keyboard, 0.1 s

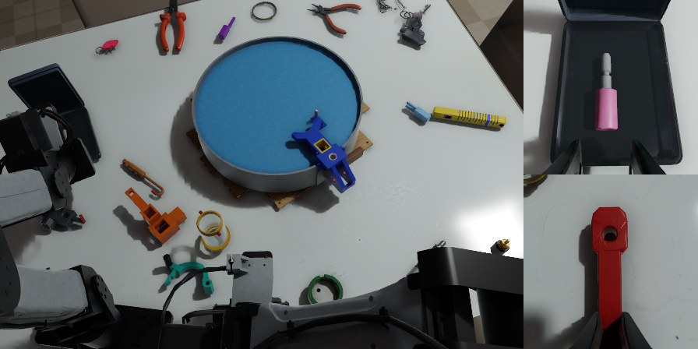R -63 716 152, -5 87 49, 100 4 3, 13. L -396 696 417, -27 71 65, 92 0 38, 30. Camera 737, -6 88 47, 100 7 0

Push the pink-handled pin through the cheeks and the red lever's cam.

R> x13 L> a1 f4 w4 z5
